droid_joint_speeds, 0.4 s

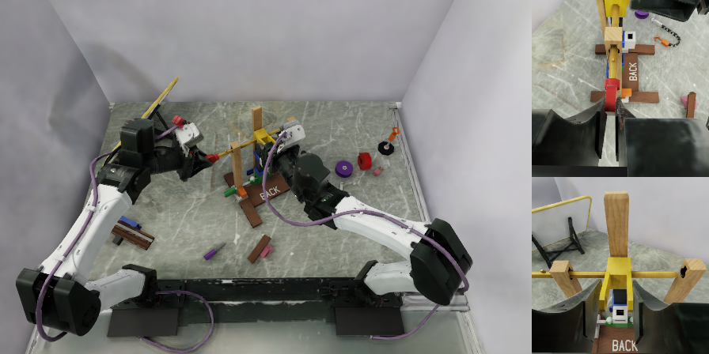R joints 47 75 46 30 18 1, 332 -25 286, 88 48 3, 48 -88 -2, 34. L joints -14 65 59 -24 43 23, 287 126 266, 45 -82 -35, -88 -48 -1, 10. Camera -180 -11 963, 51 -2 -86, -1 -100 1

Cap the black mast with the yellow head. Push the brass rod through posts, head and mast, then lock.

[-0.01, 0.00, 0.00, 0.00, -0.01, 0.00, 0.61, -0.06, 0.02, 0.01, 0.03, -0.07, -0.06, 1.00]
